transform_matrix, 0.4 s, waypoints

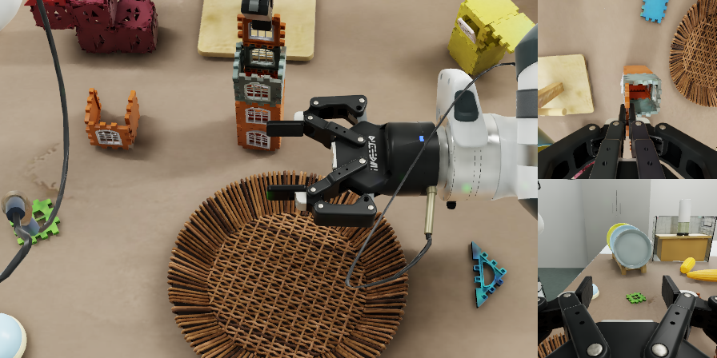R 413 16 186, -5 100 0, 100 5 0, 72. L 593 33 195, -2 1 -100, -100 9 2, 6. Camera -7 2 867, 50 2 -86, 4 -100 0
right matrix: -0.003 0.999 -0.046 0.413 0.001 0.046 0.999 0.016 1.000 0.003 -0.001 0.186; gripper: 0.072
left matrix: -0.089 -0.996 -0.023 0.593 -0.996 0.089 0.010 0.033 -0.008 0.024 -1.000 0.195; gripper: 0.006

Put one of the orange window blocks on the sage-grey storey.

right matrix: -0.002 0.999 -0.046 0.413 0.001 0.046 0.999 0.016 1.000 0.002 -0.001 0.186
left matrix: -0.088 -0.996 -0.019 0.595 -0.996 0.088 0.003 0.032 -0.001 0.020 -1.000 0.200; gripper: 0.000
